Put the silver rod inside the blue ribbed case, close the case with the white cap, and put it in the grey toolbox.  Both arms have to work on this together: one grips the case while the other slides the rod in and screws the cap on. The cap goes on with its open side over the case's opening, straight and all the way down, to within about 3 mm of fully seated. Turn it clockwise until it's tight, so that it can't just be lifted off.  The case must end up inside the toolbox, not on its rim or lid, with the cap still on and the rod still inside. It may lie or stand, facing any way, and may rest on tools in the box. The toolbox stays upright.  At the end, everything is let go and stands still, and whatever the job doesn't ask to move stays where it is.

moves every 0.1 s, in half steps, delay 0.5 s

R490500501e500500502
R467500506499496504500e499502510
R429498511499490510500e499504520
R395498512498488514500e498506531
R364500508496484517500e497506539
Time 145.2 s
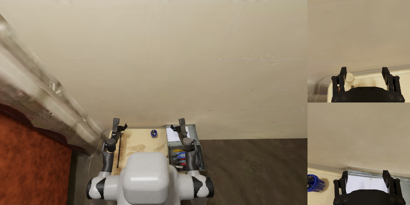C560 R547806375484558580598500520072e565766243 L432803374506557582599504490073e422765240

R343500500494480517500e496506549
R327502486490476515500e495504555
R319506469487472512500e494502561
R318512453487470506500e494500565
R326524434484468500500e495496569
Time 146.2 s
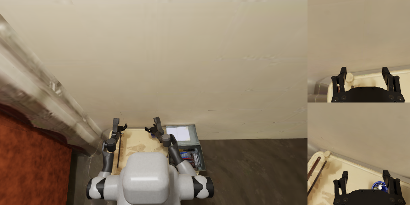C560 R478810365449564557584524549072e564766265 L432803374506557582599504490073e422765240

R495582416490476467500e498480559
R517578429494478467500e497478553
R535574443496480466500e498480545
R545562458498484470500e499482538
R545550472499488474500e498484531
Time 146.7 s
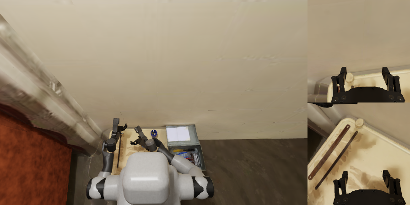C560 R459825341449579534574520564072e563763280 L432803374506557582599504490073e422765240

R538536485501492480500e499488524
R526522495502496488500e498492514
R508508499e499496506
hold
hold
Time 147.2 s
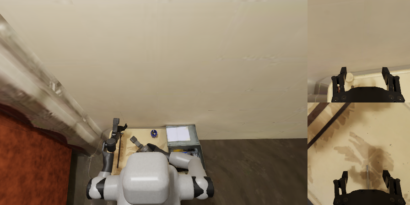C560 R467842327468592523567504574072e562759290 L432803374506557582599504490073e422765240

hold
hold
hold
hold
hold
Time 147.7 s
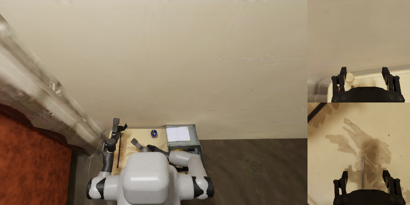C560 R470845326473593524566500575072e561758293 L432803374506557582599504490073e422765240

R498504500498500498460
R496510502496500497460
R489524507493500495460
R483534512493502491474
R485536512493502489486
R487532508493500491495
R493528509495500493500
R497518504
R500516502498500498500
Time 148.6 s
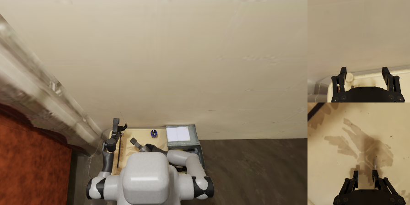C560 R467850328478596519566500575018e555757294 L432803374506557582599504490073e422765240

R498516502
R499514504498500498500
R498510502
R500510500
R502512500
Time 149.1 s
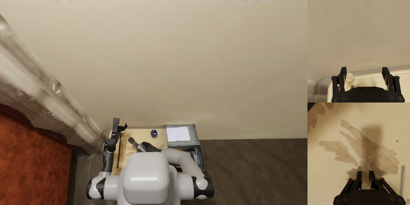C560 R466856329481597516566500575016e546756296 L432803374506557582599504490073e422765240

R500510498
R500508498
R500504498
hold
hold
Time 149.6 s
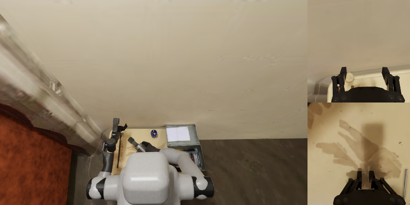C560 R465858329482597515567501575016e544756296 L432803374506557582599504490073e422765240

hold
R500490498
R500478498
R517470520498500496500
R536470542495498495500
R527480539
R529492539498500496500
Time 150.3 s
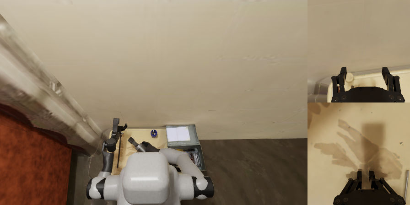C560 R466859329482597515566500575016e544755296 L432803374506557582599504490073e422765240

R535496540495498495500
R543498553497500494500
R538506541497500494500
R530512530e491476525
R521510523498498496500e489478522
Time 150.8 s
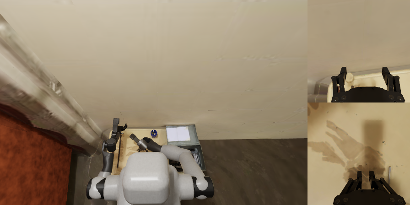C560 R472853336485598511565501576016e547752301 L432803374506557582599504490073e422765240

R517506522
R510510513
R504514503
R500514500
R500514498
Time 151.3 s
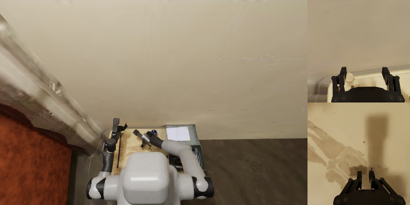C560 R479855344488599509565501576016e546748306 L432803374506557582599504490073e422765240

R499514496
R502512498
R502510498
R500508498
R499504496
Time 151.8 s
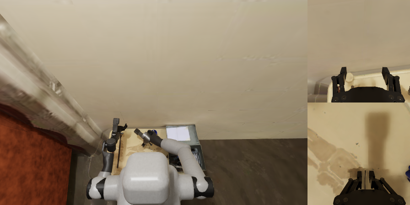C560 R480858346489599509565501576016e544747306 L432803374506557582599504490073e422765240

hold
hold
hold
hold
hold
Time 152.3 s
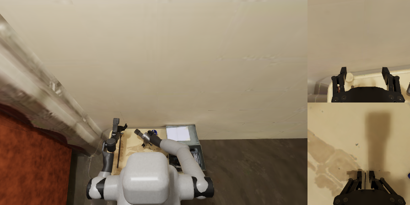C560 R480860346489599509565501576016e542747306 L432803374506557582599504490073e422765240

hold
hold
R500504500
R500506500
R498504500
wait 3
R498502500
R500504500
hold
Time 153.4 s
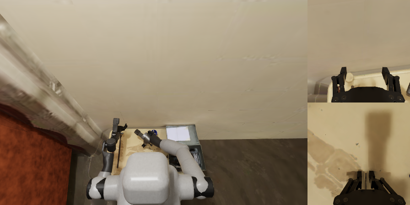C560 R480861346489599508565501576016e542748306 L432803374506557582599504490073e422765240

hold
hold
hold
hold
R500504498
R500504498
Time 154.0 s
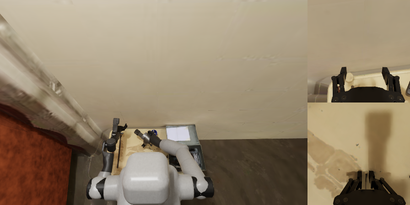C560 R480861346489599509565501576015e541748305 L432803374506557582599504490073e422765240

R500502498
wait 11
R502504498500500500485
R502506498500500500485
R502504498500500498494
R502504500500500498495
R504504498500500500495
R504504498500500500495
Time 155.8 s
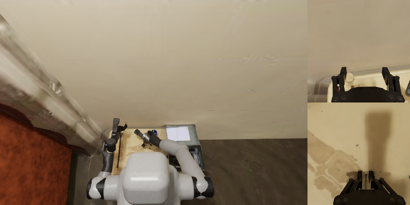C560 R480861346489599509565501576006e541748305 L432803374506557582599504490073e422765240

R506504497
R504504498
R504504498
R506504497
R504504498
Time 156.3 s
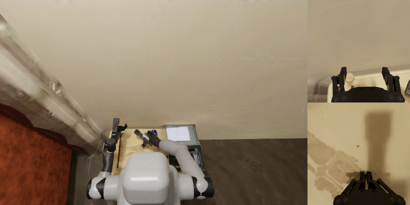C560 R479861346489599509565500576005e541748305 L432803374506557582599504490073e422765240

R504504498
R506504497
R506504497
R506504497
R506504497
R506504497
R504502498
R504502498
R504494498
R506484497
R502456502
R499432506502500504495
R493450509503500506495
R499452508507500511495
R509436509512500515495
R516428512512500517495
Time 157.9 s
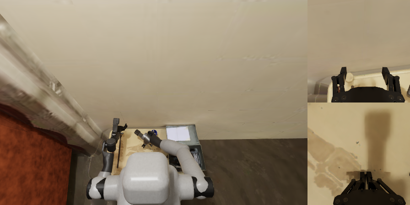C560 R481858345490599508565500576005e545748306 L432803374506557582599504490073e422765240

R509426509512500517495e579480504
R509424511514500516495e575476502
R514424514516500518495
R507452507509500511495
R509452511512500513495 L510504497500504500500
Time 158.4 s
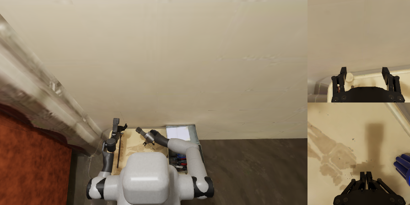C560 R483843347481597516565500576005e562746307 L432803374506557582599504490073e422765240

R510436513517500520495 L519510493502506500500
R518438514516500518495 L519514491502506500500
R513442510514500518495 L536526481500512498500
R512440513517500520495 L551532475502518498500
R514446512516500518495 L553536475502518498500
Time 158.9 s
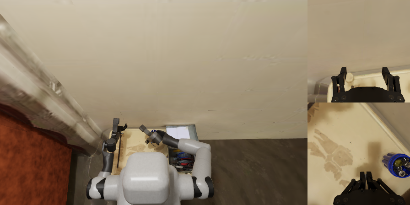C560 R487827350468590528566500576005e580742305 L433803375507556582599504489073e422765239

R511454509514500516495 L553538473502518498500
R511456511514500518495 L557536472502518498500
R513456510516500518495 L561540470502520498500
R511474505509500511495 L538526481502512498500
R508474503509500511495 L534528481500512498500
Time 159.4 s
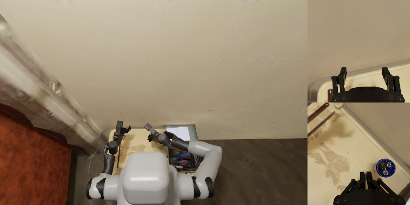C560 R490814353455580540566500575005e592738300 L443808371517554582598502478073e421764237

R509462509514500516495 L550530479502516498500
R515460508514500518495 L561538474502520498500
R509476505509500511495 L538524483502512500500
R509476505507502509495 L534524483502512500500
R507464507512500515495 L550528479504518498500
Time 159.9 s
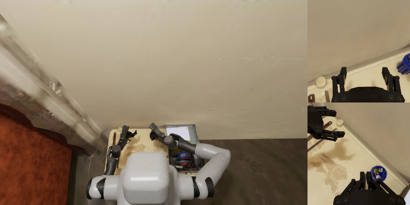C560 R493804356444566550566500575005e601734294 L457816365532551580593500463073e420763235

R513462510514500516495 L561536474504520498500
R509478505507500509495 L534522485502512500500
R504488503505500505495 L536526485502512498500
R501484504505500505495 L550532483504518498500
R505486505505502505495 L559540476502520498500
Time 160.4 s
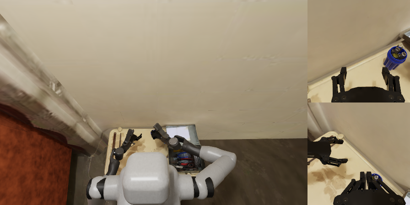C560 R496796357436552556566500575005e606732290 L470823360544547576586500450073e420764236

R502488504 L537524487502512498500
R500494502 L524528495502510498500
R498496502 L520534499504512498500
R498496502 L520538499502512498500
R498496502 L516532500500510500500
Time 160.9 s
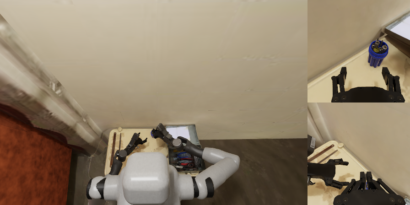C560 R498792358434546559567501575005e608730287 L481830355555544570579500438073e421765240

R498496502 L514524500502508500500
R498496502 L512516500502506500500
R498496502 L508516501500504500500
L504514503500504498500
L504514503500504498500
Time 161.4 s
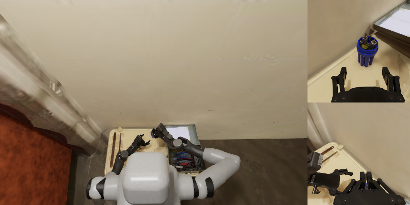C560 R498792358434546559567501574005e609730287 L486837354562542566573500432073e422766246

L502514504502504500500
L504512503
L502508502
L504502499
hold
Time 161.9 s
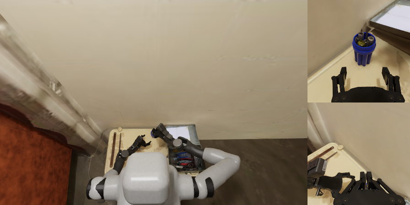C560 R497792358434546559567501574005e609730287 L487841355565541564570500429073e424767250

hold
L509504505
L513508508
L525514521
L532522530
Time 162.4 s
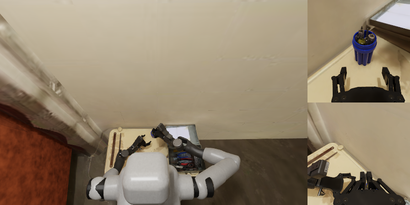C560 R497792358434546559567501574005e609730287 L487842355566541563569500428073e425767253

L539522535
L535520534
L523512523
L518510518
L516512518
L518510518e513492539
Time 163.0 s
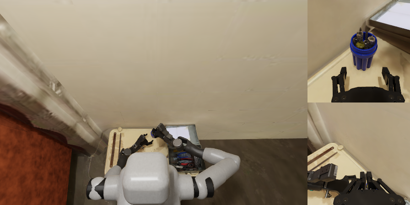C560 R497792358434546559567501574005e609730287 L495847361566541563569500428073e431768260

L514508516e509492535
L511508511
L509506511
L511504511
L507502509
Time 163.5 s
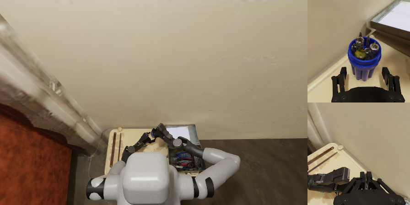C560 R497792358434546559567501574005e609730287 L499850365566540563569500428073e436767269

L507502507
L507504507
L507502505
L502500504
hold
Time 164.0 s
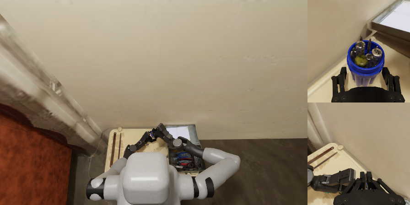C560 R497792358434546559567501574005e609730287 L501852367566541563569500428073e439765275

hold
hold
L502500500500502500460
L500500500500502500460
L500500500500500500460
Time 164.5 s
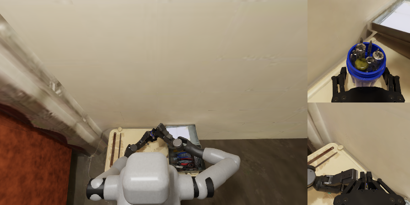C560 R497792358434546559567501574005e609730287 L502852368566541563569500428073e440765277

L500500500500500500460
L500500500500500500460
L500500500500500500460
hold
hold
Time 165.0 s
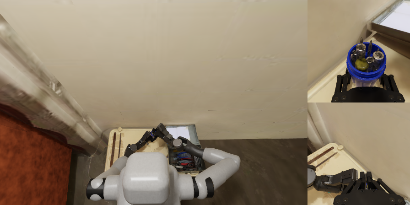C560 R497792358434546559567501574005e609730287 L502852368566541563569500427053e440765277

L500488500
L500476500
L500458482495500491490
L500448466488502481490
L498456450483502476490
L497466446481502474490
R490500499 L496472442481502474490e466500456
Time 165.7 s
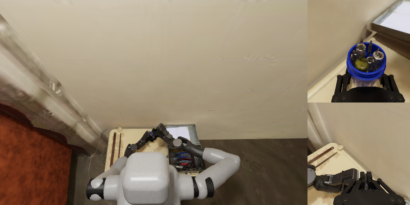C560 R497792358434546559567501574005e609730287 L502850368566542562569500427053e438766273

R478502499 L496470442481502474490e466498458
R457502496 L499476444481504478490
R451504496 L500478456486502482490
R453504494 L496482468490502485490
R473508497 L497488480493502489490
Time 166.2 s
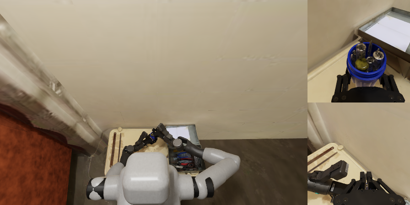C560 R496792358434546559567501574005e607732288 L503840355576536554564471429053e430768260

R481512494 L496488482493500491490
R483514494 L498486482493500491490
R483514492 L497488480493500491490
R487512494 L498488484495500491490
R489512493 L498490486495500493490
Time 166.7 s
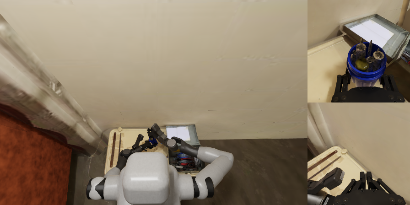C560 R486791358433545559567501575005e602736291 L503837345582531548557455431053e426767253

R491510495 L497492490495500495490
R499512494 L497490490497500494490
R505514495 L499490490497500494490
R505514495 L499492490497500494490
R506510497 L498494496
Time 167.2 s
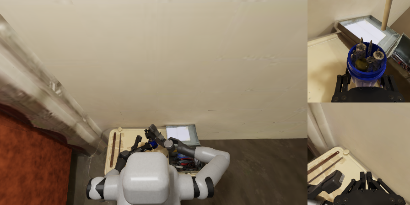C560 R482793357433545559567501575005e599738292 L503834340584528546553446434053e425767250

R504508498 L498496500
R504506498 L498496500
R504506498 L498496500
R504506499 L498496502
R504506499 L498496502
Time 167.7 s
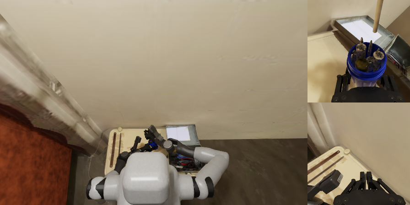C560 R482795356433545559567501575005e599739292 L503833338585526545551443436053e424767249

R504506499 L498496502
R504504498 L498496502
R502504498 L498496502
R502504498 L498496502
R502504498 L498496502
L498496502
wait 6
